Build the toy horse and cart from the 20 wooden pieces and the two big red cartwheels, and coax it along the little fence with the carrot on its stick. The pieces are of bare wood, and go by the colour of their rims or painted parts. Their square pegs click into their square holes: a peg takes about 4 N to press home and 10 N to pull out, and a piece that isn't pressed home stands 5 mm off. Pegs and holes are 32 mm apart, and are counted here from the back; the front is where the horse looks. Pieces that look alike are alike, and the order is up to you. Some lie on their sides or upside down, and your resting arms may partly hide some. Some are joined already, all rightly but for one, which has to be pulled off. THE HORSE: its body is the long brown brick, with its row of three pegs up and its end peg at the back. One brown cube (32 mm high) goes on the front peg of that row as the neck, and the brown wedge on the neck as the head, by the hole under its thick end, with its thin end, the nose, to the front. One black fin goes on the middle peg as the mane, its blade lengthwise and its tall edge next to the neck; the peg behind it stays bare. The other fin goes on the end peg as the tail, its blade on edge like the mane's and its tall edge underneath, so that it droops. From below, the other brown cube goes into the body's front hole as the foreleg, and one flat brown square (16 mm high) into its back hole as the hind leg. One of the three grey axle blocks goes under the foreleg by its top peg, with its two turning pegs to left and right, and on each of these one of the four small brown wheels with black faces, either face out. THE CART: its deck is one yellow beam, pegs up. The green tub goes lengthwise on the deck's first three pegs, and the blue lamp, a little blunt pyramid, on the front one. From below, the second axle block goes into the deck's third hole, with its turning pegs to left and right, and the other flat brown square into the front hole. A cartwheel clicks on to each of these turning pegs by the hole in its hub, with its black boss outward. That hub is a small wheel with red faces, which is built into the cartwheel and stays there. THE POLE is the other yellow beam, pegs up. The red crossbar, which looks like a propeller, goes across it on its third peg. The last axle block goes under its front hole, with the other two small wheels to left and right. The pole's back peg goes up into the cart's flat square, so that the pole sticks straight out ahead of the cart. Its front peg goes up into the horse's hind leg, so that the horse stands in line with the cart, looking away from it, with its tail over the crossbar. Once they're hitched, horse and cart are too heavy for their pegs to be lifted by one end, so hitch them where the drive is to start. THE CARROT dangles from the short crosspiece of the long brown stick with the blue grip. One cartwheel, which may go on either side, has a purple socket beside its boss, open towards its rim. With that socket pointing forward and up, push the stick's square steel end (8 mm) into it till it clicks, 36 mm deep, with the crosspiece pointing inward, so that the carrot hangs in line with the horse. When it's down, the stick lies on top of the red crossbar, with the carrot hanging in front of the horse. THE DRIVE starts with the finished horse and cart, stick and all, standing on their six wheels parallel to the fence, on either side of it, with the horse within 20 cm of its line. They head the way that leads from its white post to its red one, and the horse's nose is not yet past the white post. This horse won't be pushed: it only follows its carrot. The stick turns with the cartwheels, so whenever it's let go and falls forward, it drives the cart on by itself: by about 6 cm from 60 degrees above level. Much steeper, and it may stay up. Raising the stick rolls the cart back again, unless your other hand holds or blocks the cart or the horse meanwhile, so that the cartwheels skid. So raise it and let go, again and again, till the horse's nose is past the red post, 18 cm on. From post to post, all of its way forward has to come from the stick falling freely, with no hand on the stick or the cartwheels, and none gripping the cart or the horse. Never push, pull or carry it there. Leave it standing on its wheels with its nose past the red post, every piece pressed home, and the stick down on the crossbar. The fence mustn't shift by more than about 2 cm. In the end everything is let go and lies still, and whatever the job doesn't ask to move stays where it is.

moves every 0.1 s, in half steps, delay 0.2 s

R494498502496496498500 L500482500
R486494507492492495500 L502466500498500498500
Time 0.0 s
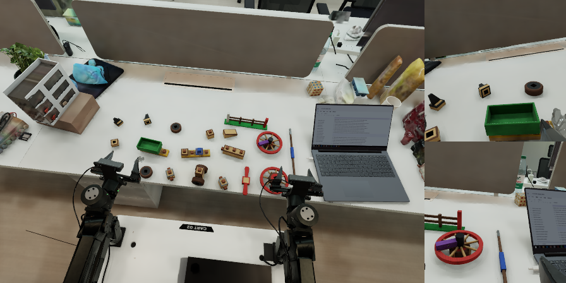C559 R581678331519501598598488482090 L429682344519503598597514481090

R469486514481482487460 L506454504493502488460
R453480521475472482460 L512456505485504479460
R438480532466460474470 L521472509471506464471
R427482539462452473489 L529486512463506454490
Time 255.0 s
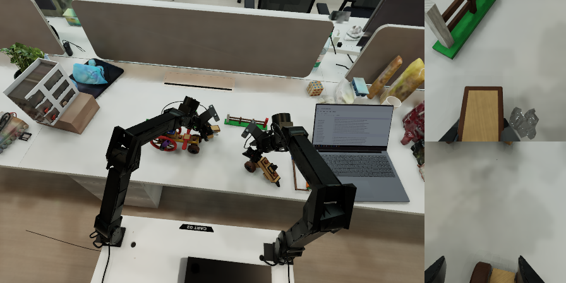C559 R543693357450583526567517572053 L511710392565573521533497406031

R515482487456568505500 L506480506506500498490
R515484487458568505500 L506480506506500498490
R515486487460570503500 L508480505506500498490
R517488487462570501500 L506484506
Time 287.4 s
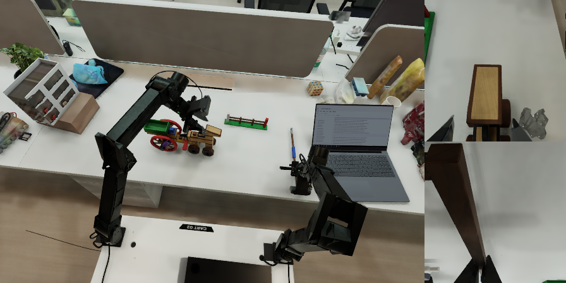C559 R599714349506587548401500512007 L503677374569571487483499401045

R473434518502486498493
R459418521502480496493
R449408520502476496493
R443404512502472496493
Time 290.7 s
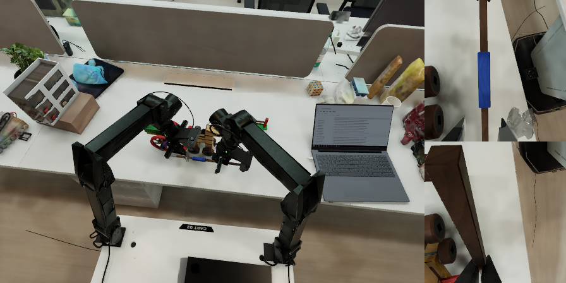C559 R514686339480598499466492406007 L488686348550583475466492406028

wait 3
L506512498
L514522495498498502500
L520530493
L522534492
L518530495
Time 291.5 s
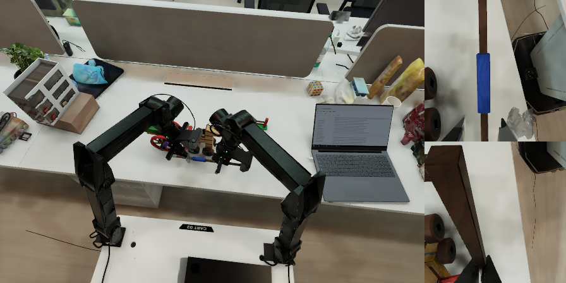C559 R514686339480598499466492406007 L490689347549583475466491406028

L514522499
L508514501
L506510502
L502506500
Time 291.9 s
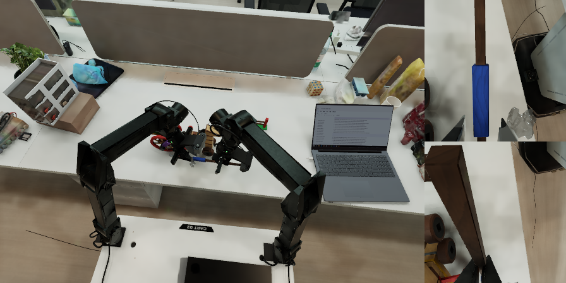C559 R514686339480598499466492406007 L492693346549583475467492406028

L500502500
L500502502500500500473
L500502502500500500473
L500502502500500500488
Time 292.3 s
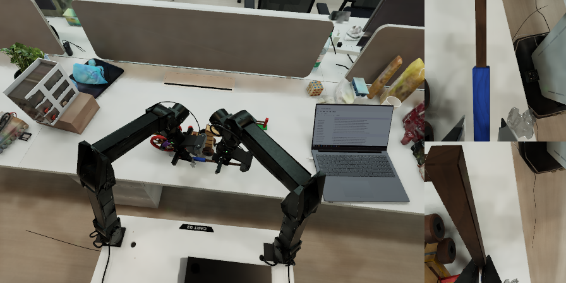C559 R514686339480598499466492406007 L493694346549583475467492406013

L500502502500500500490
L500502502500500500490
L500500502500500500490
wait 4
R500500500500500498514
R500500500500500498510
R498500500500500500507
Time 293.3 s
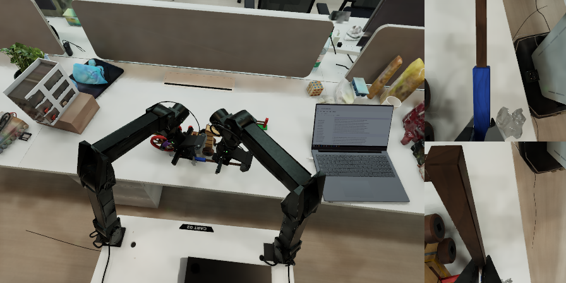C559 R514686339480598499466492406009 L493694346549583475467492406012

R500500502
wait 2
R504486500
R506470502
R510462499504496500500
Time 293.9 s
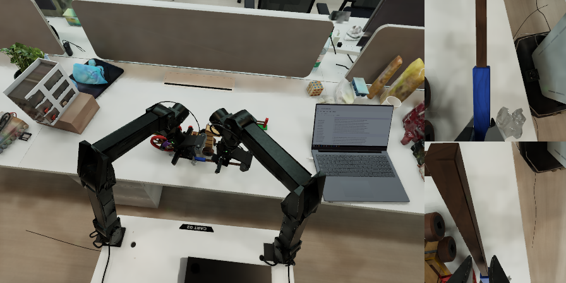C559 R514683340479598500466493406016 L492694346549584475467492406012

R514464495504492498500
R517470491514478499483
R521476489524468500483
R525480486534454500495
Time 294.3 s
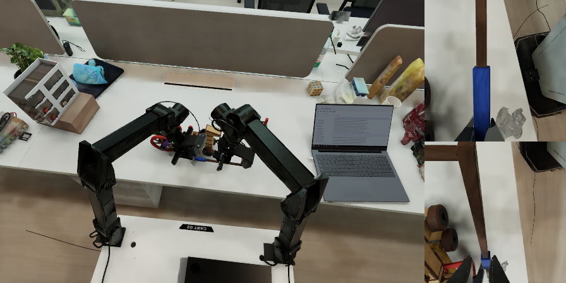C559 R515678338479598501472495404004 L492694346549584475467492406012

R525480488542444499500
R527480486548440497500 L502492504498498494490
R527482486550440495500 L503484508497496488490
R527486486551440490500 L502464524492490472490
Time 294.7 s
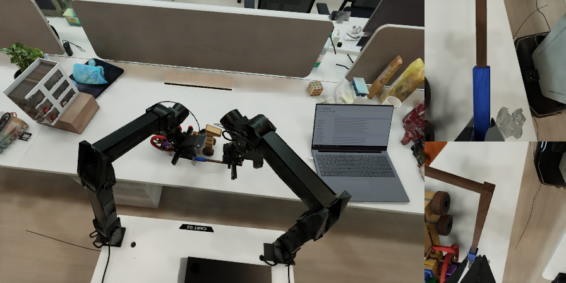C559 R521674334476596516503518402000 L493693346550583475467492406012

R527488488551442488500 L501444538491486461490
R527492488553444484500 L496418552490484447490
R529496490553444482500 L494402557492484438490
R529500490555446478500 L487400549496488440490
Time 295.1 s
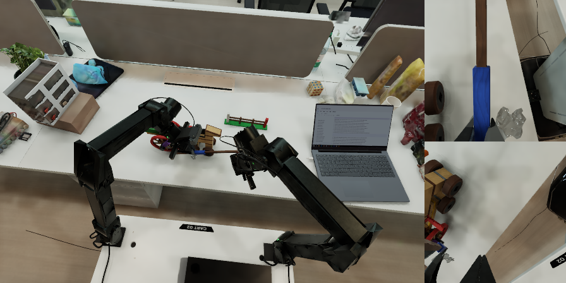C559 R528673328472588537543546423000 L492682354573564476475492403012

R528502492557448478500 L481404543498490444490
R528506492556452474500 L482430529501494460490
R526506494558454472500 L485454519502498472490
R526510496558456468500 L489484509501500486490
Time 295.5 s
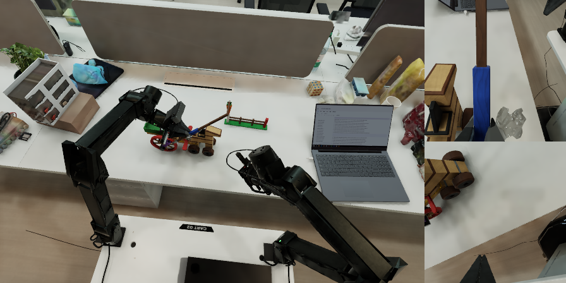C559 R533675325469579553567558454000 L488668362590540481481497402012

R526512496560458466500 L488504503501500492490
R524516498560462462500 L488514503
R524518500560464462500 L488512507
R522520504559468460500 L490506507
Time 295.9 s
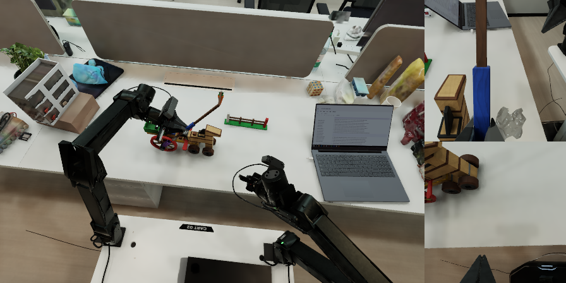C559 R539680321467564569586550494000 L486667363592535482481498402012

R521522507559472458500 L492504505500498498490
R513522513557478458500 L494500502
R503522520553482458500
R477518542542488469500
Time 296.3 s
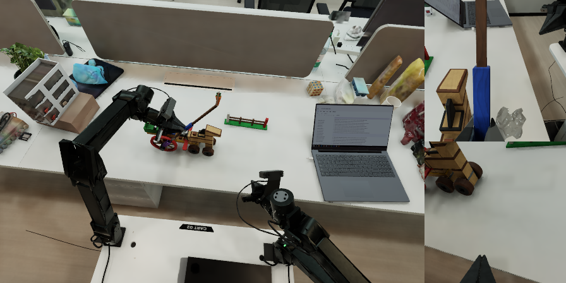C559 R543688321467547582594523525000 L485669364592535482481499402012

R452516561533492480500
R450500558524496492500
R459484545518498503500
R478478528512502505500
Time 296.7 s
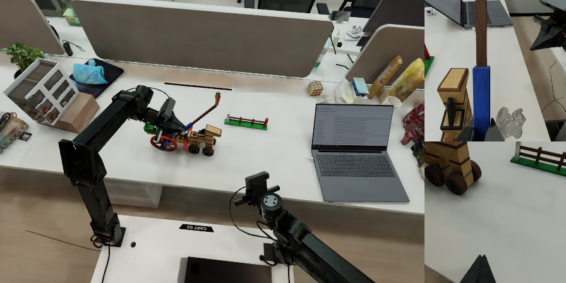C559 R537696328469540586594500534000 L484668364592535482482499402012

R491480513508502505500
R496482506506502506500
R496484506506500504500
R498486506506500504500
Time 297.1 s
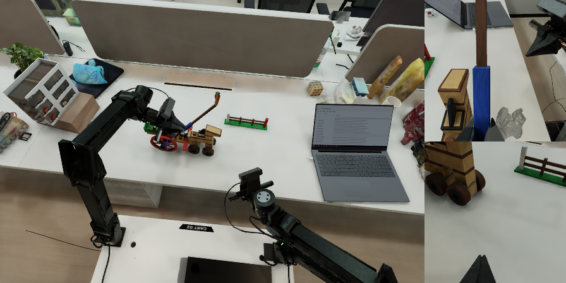C559 R535695331469537588594499534000 L484668364592534483482499402012

R498486504504500504500
R498492502
R498496502
hold
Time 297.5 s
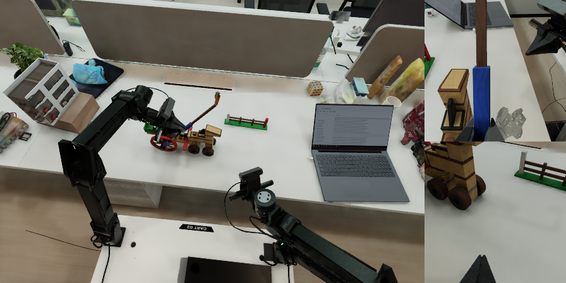C559 R535694332468535588594500534000 L484668364592534483482499402012

R498496500
hold
hold
hold
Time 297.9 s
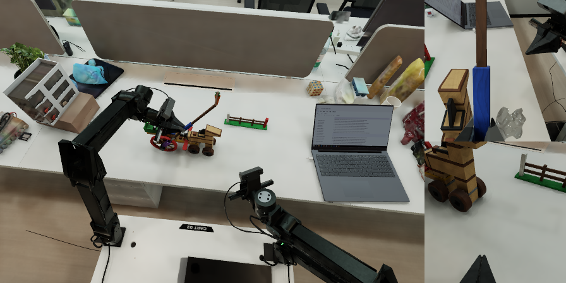C559 R534693332468534588594500534000 L484668364592534483482499402012

hold
L498504500
L494506500
L490510503
L490516501
L490518501
L492518503
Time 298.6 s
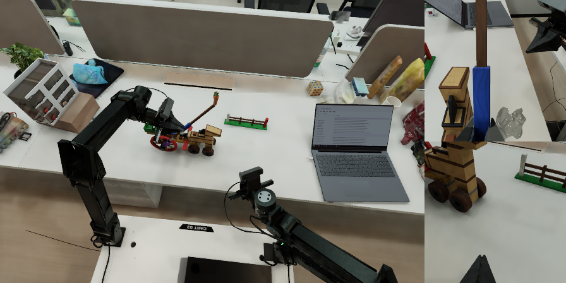C559 R534693332468534588594500534000 L483669364592534483482500402012

L494516502
L494516500
L492518501
L492522503
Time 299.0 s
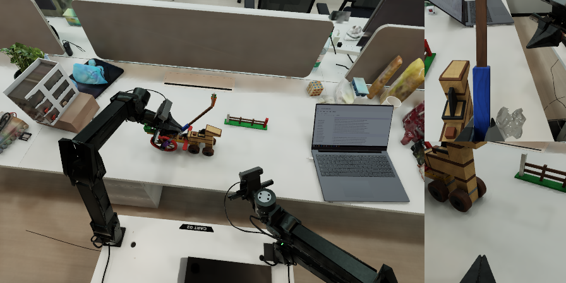C559 R534693332468535588594500534000 L481671364592534483482500402012

L490524503
L488526503
L486526501
L486526501
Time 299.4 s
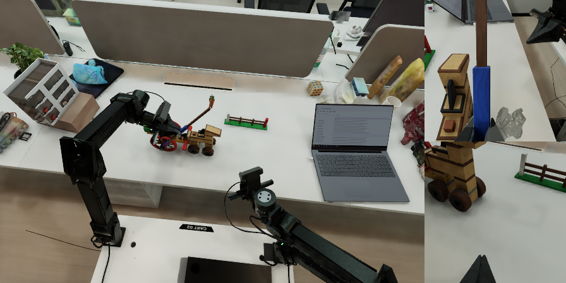C559 R534693332468535588594500534000 L480674365592534483482499402012

L488522501
L492520501
L492524501498502504490
L488530503497502508490
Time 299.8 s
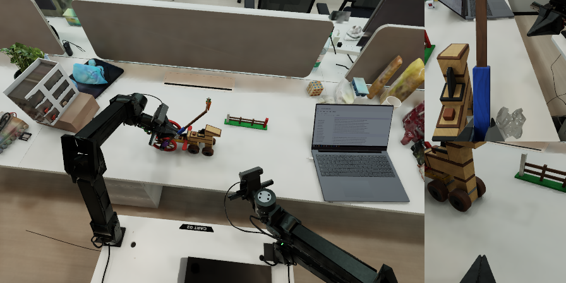C559 R534693332468535588594500534000 L477677365593534483482500402012

L486534503497500514490
L486538501499500518490
L490530501499500514490
L490530501499500514490
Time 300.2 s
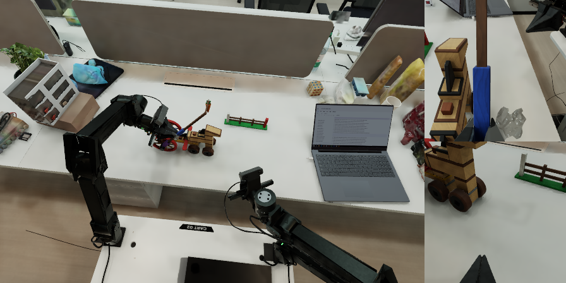C559 R534693332468535588594500534000 L477679365592534482481499402012

L490530501499500514490
L490528501499500514490
L490528501499500514490
L492526501499500512490
L492526501499500512490
L492524501499500512490
L492524501499500512490
L492524501499500512490
L488532501499500514490
L484538501499500518490
L482544501499500520490
L480548501500500522490
L480548503500500522490
L480546503500500522490
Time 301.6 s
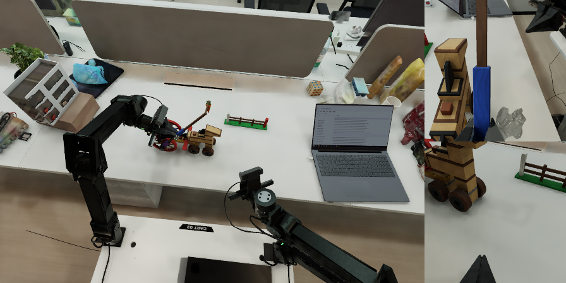C559 R534693332468535588594500534000 L477679365592534482481499402012

L480546503498500522490
L480546503500500522490
L480546503500500522490
L480546503500500522490
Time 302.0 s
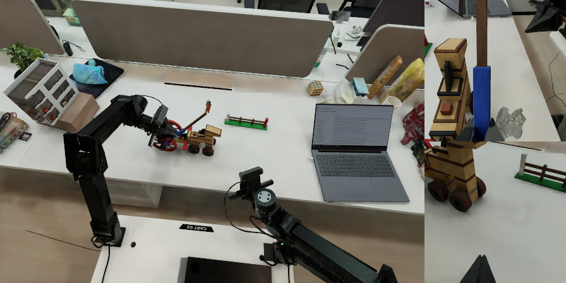C559 R534693332468535588594500534000 L477679365592534482481499402012

L480546503500500522490
L480546503500498522490
L480546503500498522490
L480548503500500524490
L480548503498500524490
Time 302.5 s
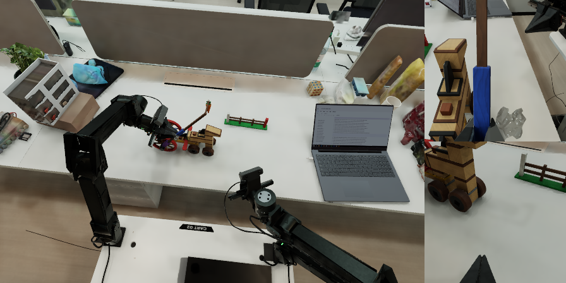C559 R534693332468535588594500534000 L477679365592534482481499402012

L480548503498500524490
L480546503500500524490
L480548501500500524490
L480548501500500524490
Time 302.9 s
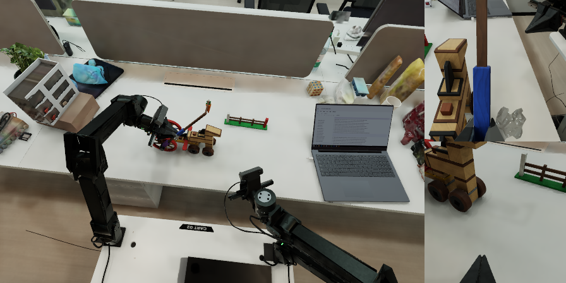C559 R534693332468535588594500534000 L477679365592534481481499402012

L488530501499500516490
L496514500501500508490
L500504500500500504490
L506492498500500498490
L506494500500500498520
L502496500502500500520
L502494500500500498514
L506484500500500494500
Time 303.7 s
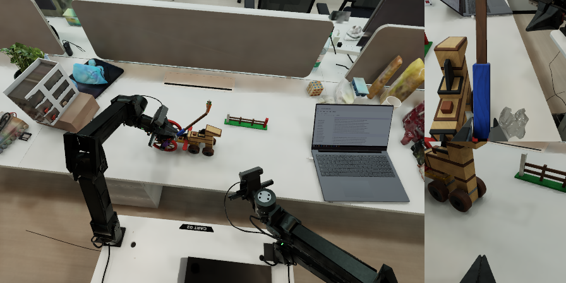C559 R534693332468535588594500534000 L476681365591537482481499402029

L506482498499500492500
L506482498499500492500
L508484497499500492500
L506486498
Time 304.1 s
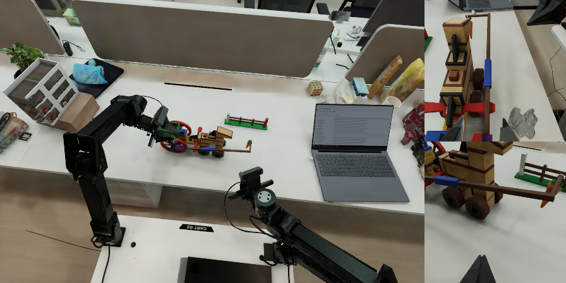C559 R534693332468535588594500534000 L476681365592536482481499402030

L504490498
R495498510496508500500 L484488503
R489496521494514502500 L466486506
R471500548488530505500 L455482511500500502500
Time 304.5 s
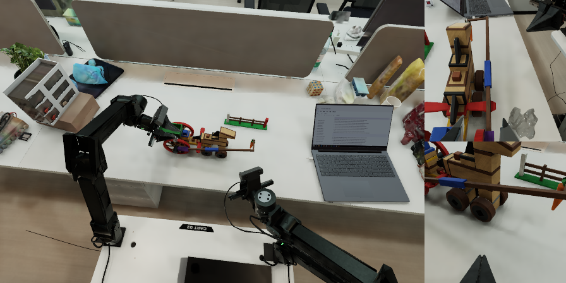C559 R534693332469535588594500533000 L477678365592534482481499402030

R453504569486544505500 L449482514502498506500
R431520575492552505500 L440478526507492516471
R419540572500556504500 L431478539510488523471
R426554553508548503500 L407498553506482532485
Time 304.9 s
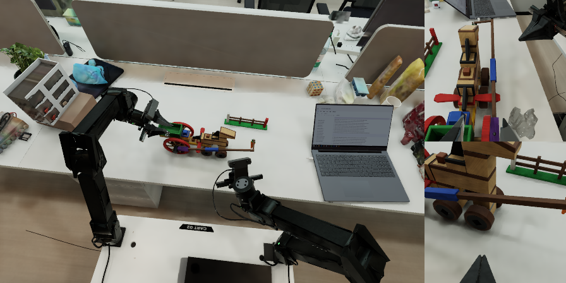C559 R524696344490544589599500511000 L467673369592537486485502401016

R436556536512542503500 L388522560500476536500
R459540519512528501500 L386556556495476536500
R478528508510518501500 L393576550492478533500
R496510504506512502500 L414586536490484527500
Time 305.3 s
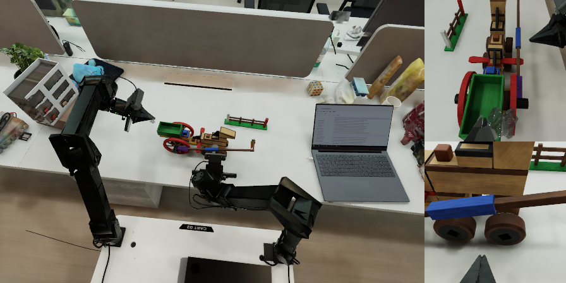C559 R509707352512540591599499487000 L447674381584554501498505400000

R502500502504506502500 L432584529491488521500
R506496500 L461580515495492512500
R508500499 L480580507497496508500
R508500497 L500550504498498506500
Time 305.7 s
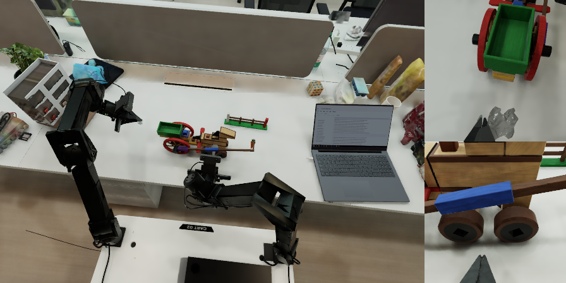C559 R508709353515538591599501483000 L434690386577563506507500400000

R508500497 L510522501
R506500500 L508508499
R502498500
L496504500
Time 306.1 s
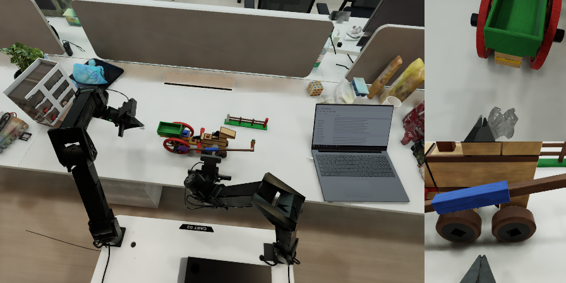C559 R509709352516537591598500482000 L436694386577564506508499400000

L496504500
L496504498
L496502498
hold
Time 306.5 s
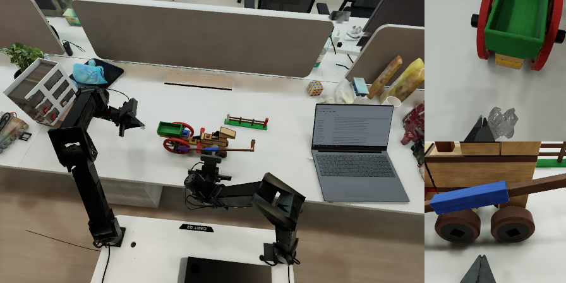C559 R509709352516537591598500482000 L436695386576565506508500400000

hold
hold
R501500508498496500500 L514500495
R501500516498492500500 L530500492
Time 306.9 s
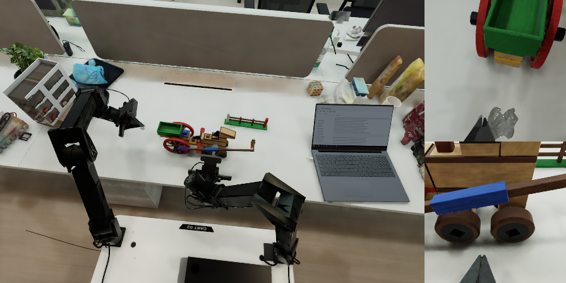C559 R509709352516537591598500482000 L436695386576565506508499400000

R500500532498492500500 L551500488500498500500
R501500544498494500500 L561502488498496500500
R499500546 L555500490500494500500
R497504544 L546502493500494500500
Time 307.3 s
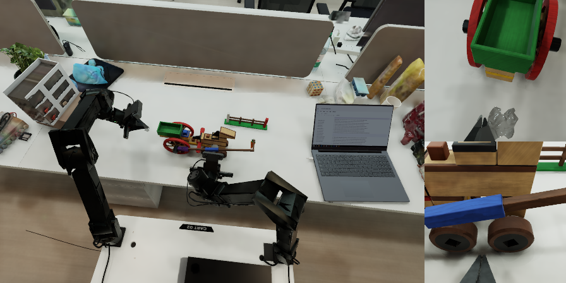C559 R511708358515538591599500484000 L444695383575565505509498400000

R494504530 L528502498
R493504521 L518502501
R493486511 L508502501
R492470507 L504502502
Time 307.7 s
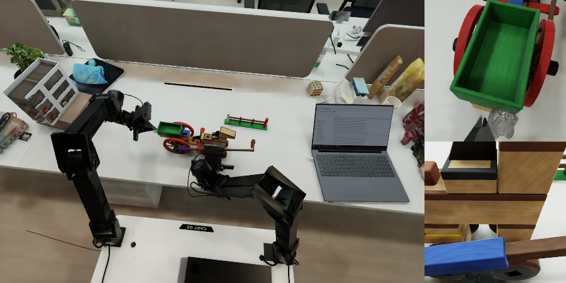C559 R511708364515538591599500484000 L450695382575565507511498401000

R486436503
R480410503
R464392504
R454392507 L506500500
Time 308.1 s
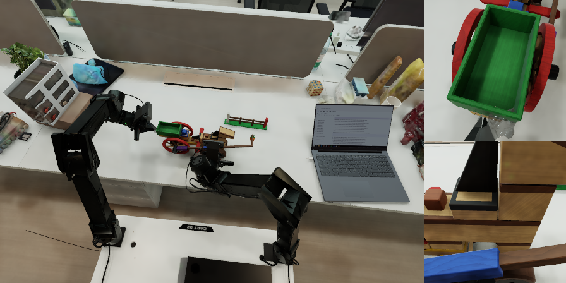C559 R509697365514539591599499485000 L450695382575566508512498401000

R438402506 L506498498
R428408509 L506498498
R414428510 L506498498
R410444510 L506498500
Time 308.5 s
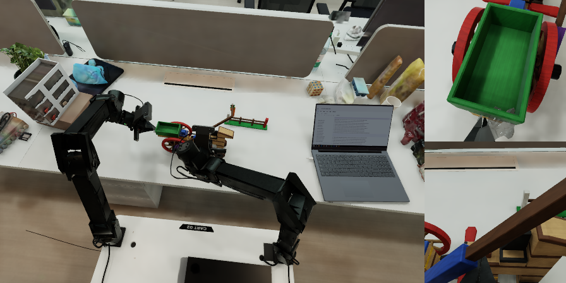C559 R497676367513538592599500486000 L450695382574566508512498401000

R430468507 L504498500
R452486505 L504498500
R472496494
R481500481
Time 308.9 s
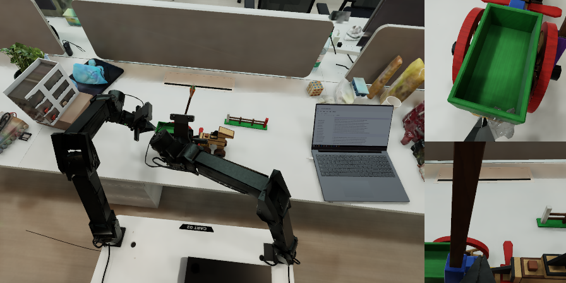C559 R483668369513538591599499486000 L450695382575566508512498401000

R478500465
R475500460
R479502453
R487504455
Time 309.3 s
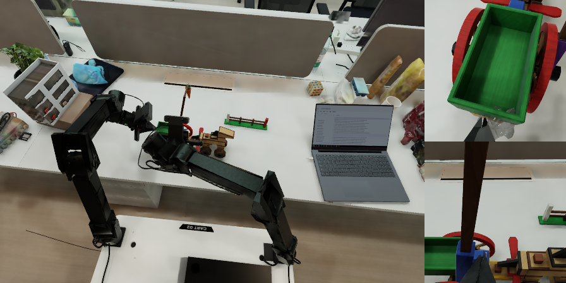C559 R480667363514538591599499486000 L451695382575566507511498401000

R514518467 L494502500
R539532479 L488506503
R579562481 L490506503
R607588477502502506500 L492506503
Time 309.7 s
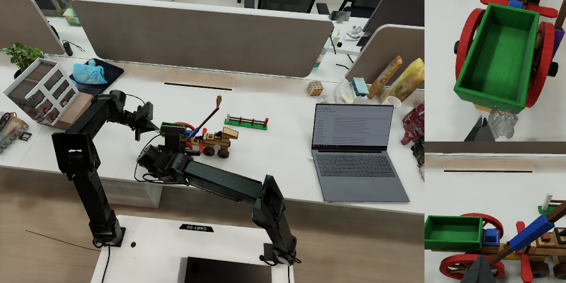C559 R482672356514539591599497486000 L452694381577564507510498401000

R621602480502500506500 L494504502
R621606486503498508500 L496502500
R618602496503496508500
R614600502502496506500
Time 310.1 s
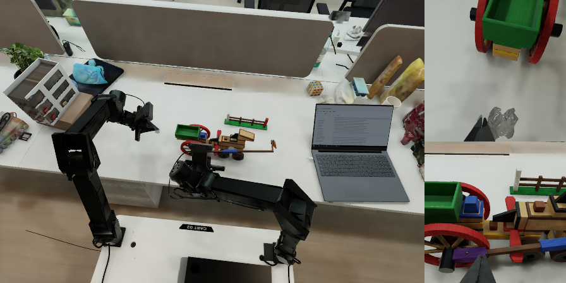C559 R508692350516539591599497484000 L451695382575565507511498401000

R581570506502494506500
R549544509502494506500
R513516507502494506500
R498506504
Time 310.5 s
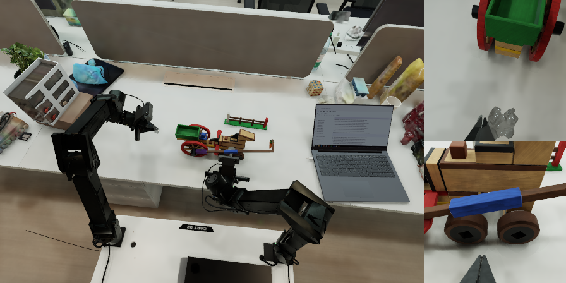C559 R528708350515539591599499484000 L451695382575565507511498401000

R492502503
R494504500
R494506500
R494506500
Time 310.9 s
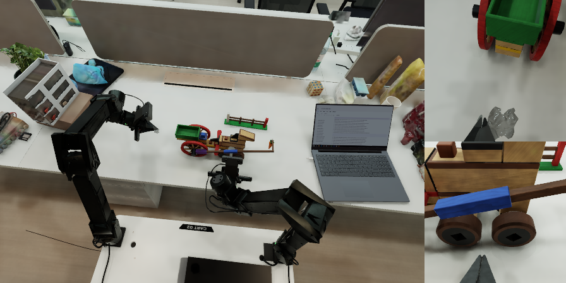C559 R528708351514538591599500484000 L451695382575565507511498401000

R496504500
hold
hold
hold
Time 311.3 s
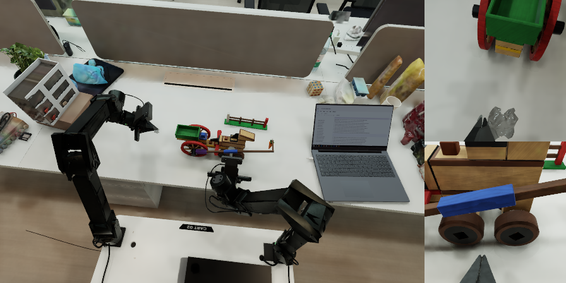C559 R527708351513539591599500486000 L451695382575565507511498401000

R503500508500498500500 L520500497500506500500
R505500516500496500500 L538500493500514500500
R508500528 L563500488500522500500
R509500537 L573502485498526498500
R505498544 L569502485500526498500
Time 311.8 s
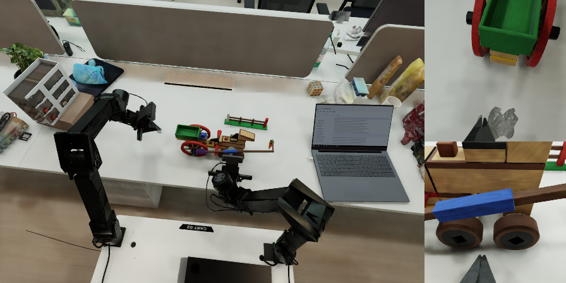C559 R529709353512539591599500487000 L457695381575566502504498400000

R503494544 L559502488500522498500
R500496530 L539500491500516498500
R497496520 L526500494500510498500
R497478510 L512500497
